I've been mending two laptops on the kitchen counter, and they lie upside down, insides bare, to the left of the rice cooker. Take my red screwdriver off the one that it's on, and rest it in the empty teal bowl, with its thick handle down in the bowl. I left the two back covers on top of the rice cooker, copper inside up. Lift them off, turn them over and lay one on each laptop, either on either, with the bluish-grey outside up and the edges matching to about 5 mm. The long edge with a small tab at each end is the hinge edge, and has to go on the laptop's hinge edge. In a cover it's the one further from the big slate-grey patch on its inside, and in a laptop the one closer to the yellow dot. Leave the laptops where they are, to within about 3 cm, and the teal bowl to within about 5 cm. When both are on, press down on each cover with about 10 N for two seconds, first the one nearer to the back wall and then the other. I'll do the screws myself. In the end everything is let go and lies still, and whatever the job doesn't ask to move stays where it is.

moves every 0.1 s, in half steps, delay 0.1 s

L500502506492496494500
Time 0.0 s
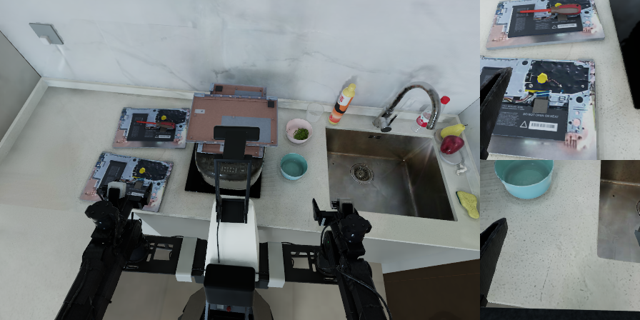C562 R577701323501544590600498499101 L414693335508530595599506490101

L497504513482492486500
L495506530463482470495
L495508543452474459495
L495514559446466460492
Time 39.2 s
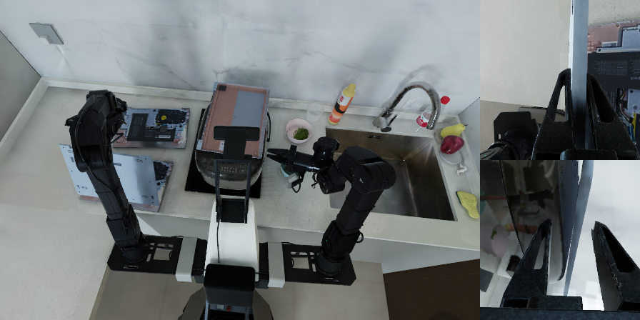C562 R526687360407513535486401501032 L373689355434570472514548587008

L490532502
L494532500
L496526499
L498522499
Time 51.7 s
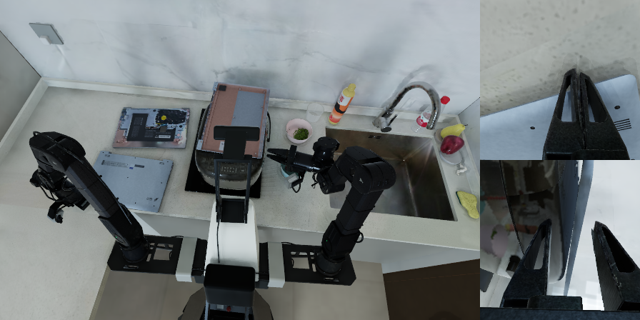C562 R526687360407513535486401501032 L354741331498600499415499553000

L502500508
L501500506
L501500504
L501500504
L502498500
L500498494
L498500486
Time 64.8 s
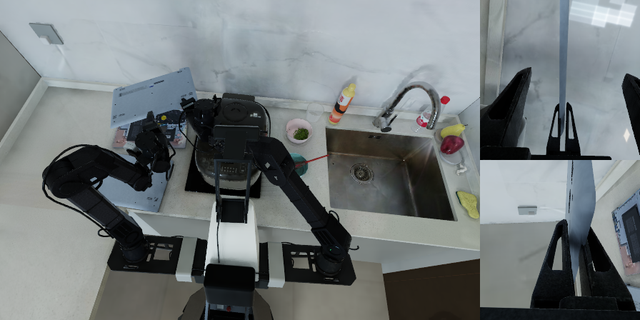C562 R451673405450521584518597486008 L430673383473517595483402512069

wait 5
L500504506
L499506513498500499500
L494514526495500497500
L494516539495502497500
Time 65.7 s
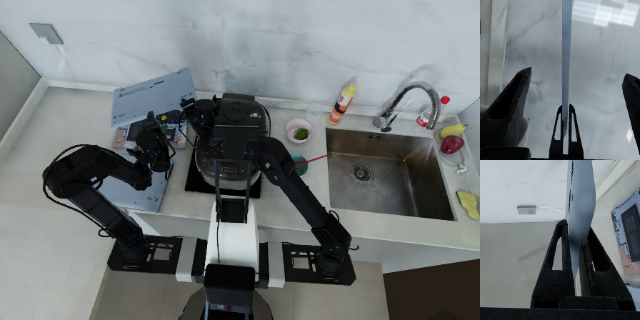C562 R451673405450521584518597486008 L430674385474519595482403514069

L487512545498500499488
L487510545500498500488
L486508541500496500484
L490508540500498500490
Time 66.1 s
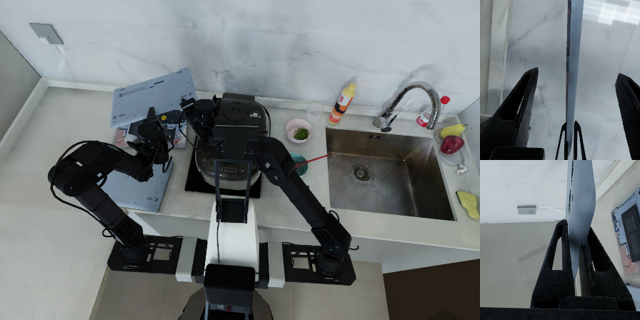C562 R451673405450521584518597486008 L427677393475520595483403516054

L491502529502498500491
L493500520
L497500511501498498460
L500498506501500498460
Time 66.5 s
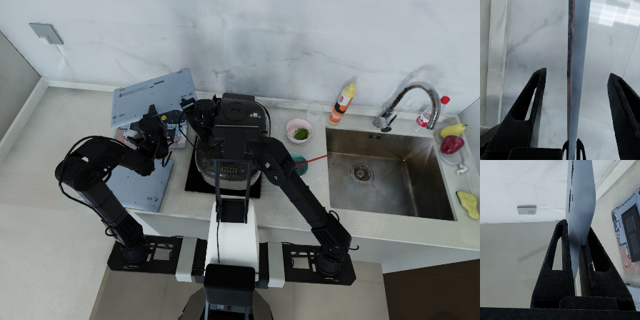C562 R451673405450521584518597486008 L426678397474520595483403516039

L500498502500500498469
L500498502500500498489
L500498502500500500493
L500498500502500500493
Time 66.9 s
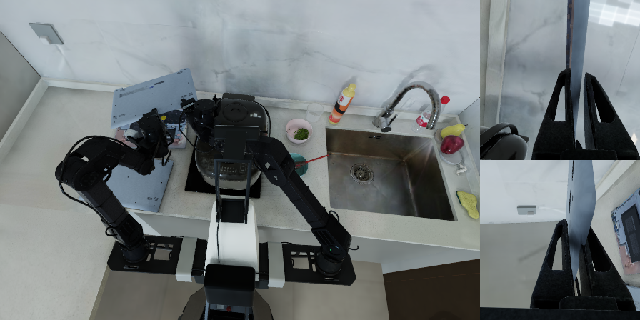C562 R451673405450521584518597486008 L426678397474520595482403516008

L500498500502498500493
hold
hold
hold
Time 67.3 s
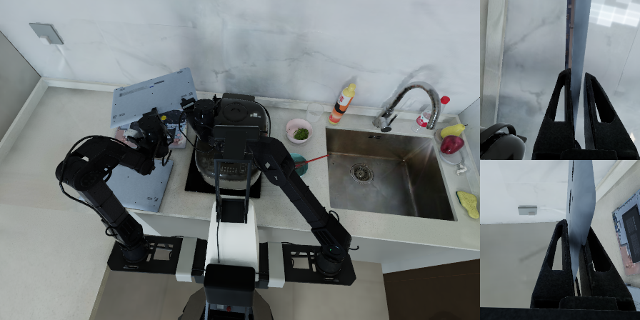C562 R451673405450521584518597486008 L426677397474520595482403515008

R500502500500500500538
R500502500500500500538
R504504493500500498529
R509510487497498497509 L500494500
R521508470 L500492500
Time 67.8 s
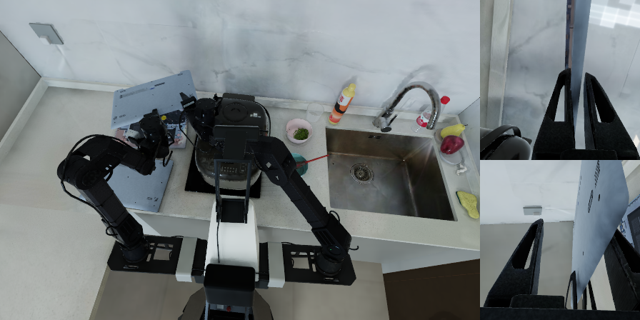C562 R452671404449520584516598487045 L426679397473521594483403517008

R533502460 L500492500
R553494457 L486494502501498498493
R569490464 L474496503503494497493
R586486474 L445510504500494500493
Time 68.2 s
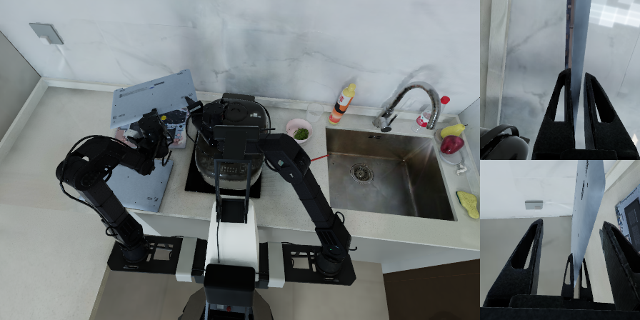C562 R459668397448520583516598487045 L425678397473520594482403516008

R594480480 L426526502495496503493
R594482488 L437552504480508511493
R588484490 L460572506471522516493
R564494492 L456578520471526514493
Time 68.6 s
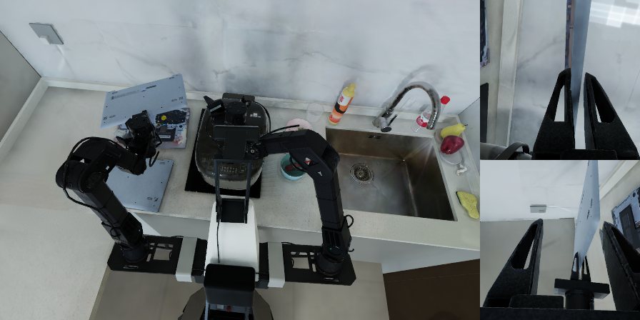C562 R475662393448520583516598487045 L416684399478526594487404523008

R544502495 L434578532473520509493
R520510499 L430576534479518505493
R508518500 L441574534484518502493
R502518501 L463558524487514499493
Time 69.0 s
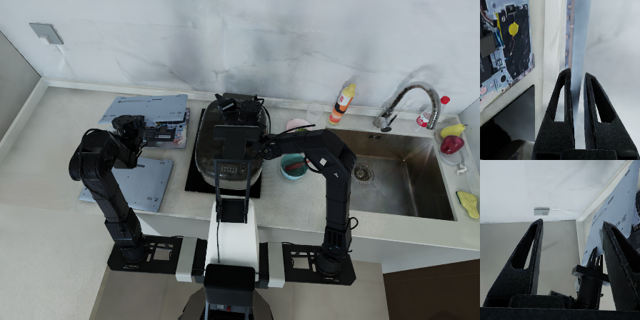C562 R483659392449519584516598487045 L407700404494541591498409541008

R500518502 L477540514492508500493
R500518502 L491514506
R500518502 L495504503
R500514500 L497498503
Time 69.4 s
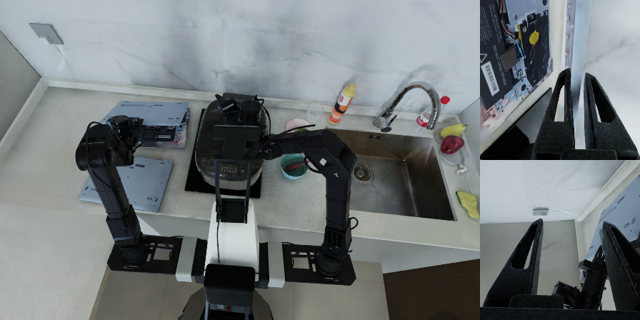C562 R483659392449520584516598487045 L404707406499545589501411545008

R498510500 L497498503
R498506500 L496498501
L496500501
hold
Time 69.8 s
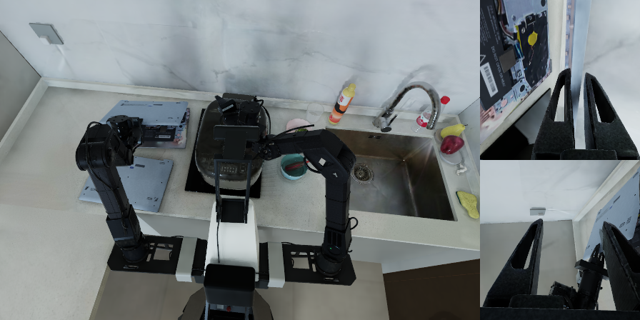C562 R483661392449521584517598486045 L403706406499545589501411545008

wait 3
L502502500
L502508500
L505520495496498501493
L506532492494498500493
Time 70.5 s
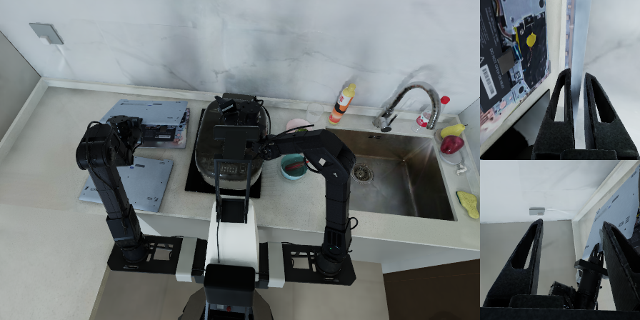C562 R483661392449521583517598486045 L403707406499544590501410544008

L508530492
L507528494
L503524495
L503522497
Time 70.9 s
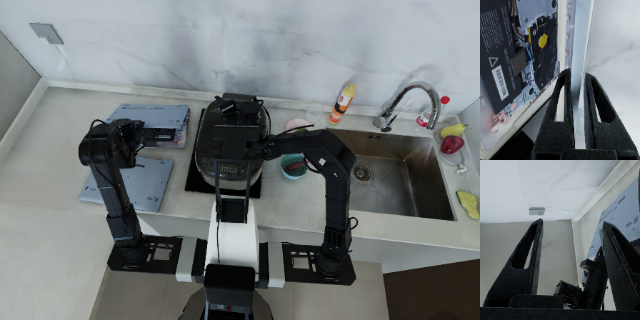C562 R483661392449521583517597486045 L404711406498546589501411546008

L503516497
L501512498
L501506498498500500514
L501504498496500501500
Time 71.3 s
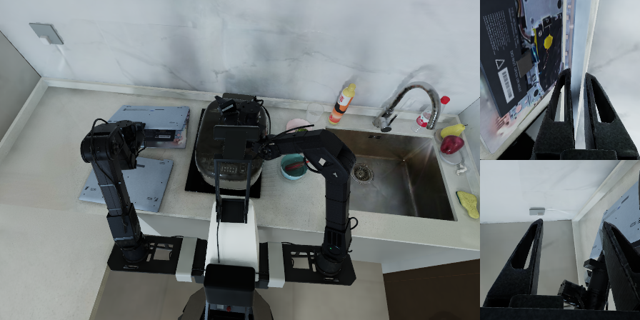C562 R483661392449521583517598486045 L404714406498546589501411546009

L502502500492500500515
L502504500489500499506
L502504500487500499523
L502508500485500500520
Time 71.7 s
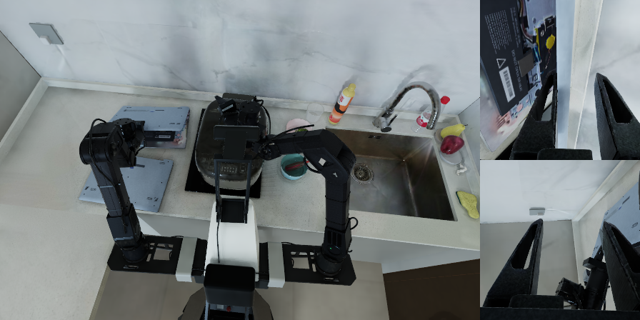C562 R483661392449521583517598486045 L404714406498550587501413550029

L502522493482500501511
L501534489477500500500
L503546487473500501500
L503550487473500501500
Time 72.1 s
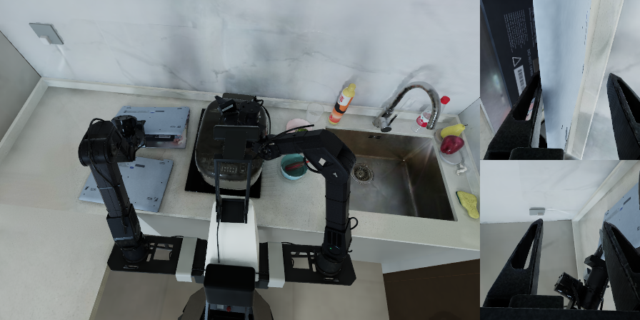C562 R483661392449521583517598486045 L404718405498561579501421561045

L503554487471500499500
L503556489471500499500
L502552491473500501500
L504552493473500501500
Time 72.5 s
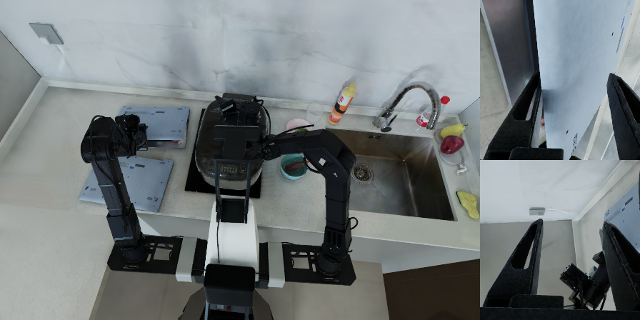C562 R483661392449521583517598486045 L404726403498572569501431572045

L503544487477500500500
L504534484482500501500
L502522477487500499500
L503512472494500500500
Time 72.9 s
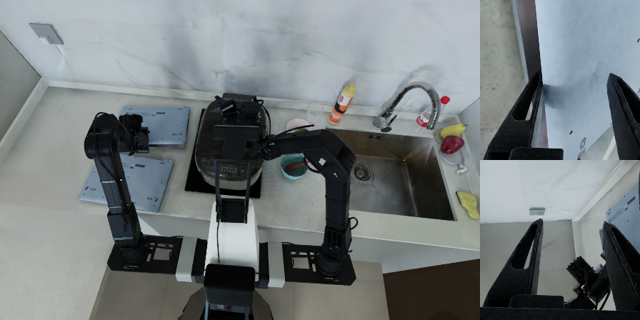C562 R483661392449521583517598486045 L404733402498581559501441581045

L502508468
L504508466
L503508472
L502508477
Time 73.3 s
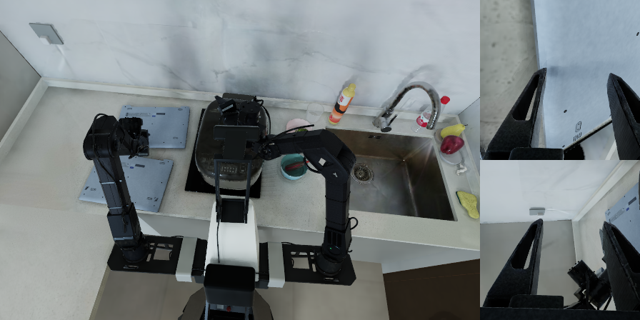C562 R483661392449521583517598486045 L404733398498580560501440580045

L502510483
L500510485
L501508487
L501508487
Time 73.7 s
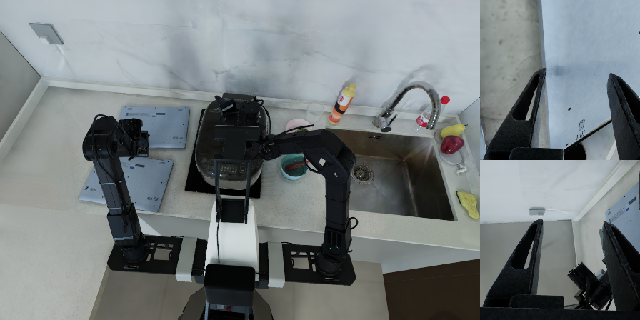C562 R483661392449521583517598486045 L404733397498580560501440580045

L501510489
L501510489
L502508491
L500504494
L501504496
L500502498
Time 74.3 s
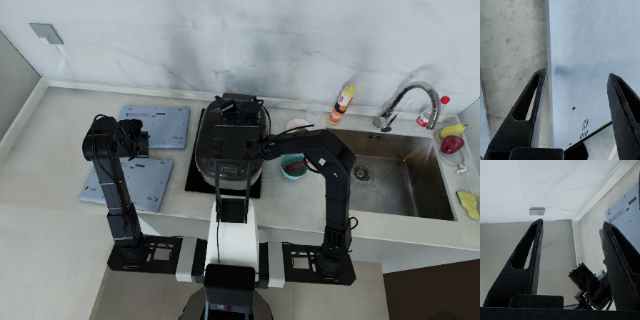C562 R483661392449521583517598486045 L404734396498581559501441581045

hold
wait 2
L500480502
L500460502
L499442504
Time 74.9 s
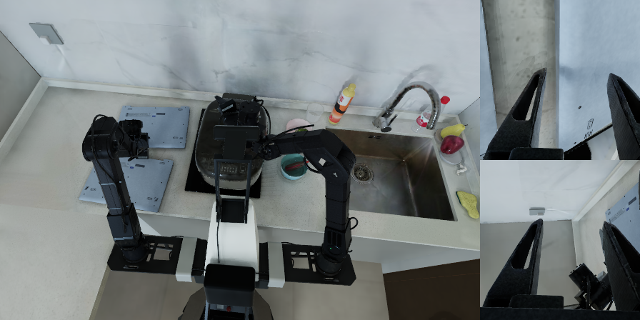C562 R483661392449521583517598486045 L404733395498583556500444583045

L500438506
L499460504498500500500
L499476504492502500500
L502490508479500499484
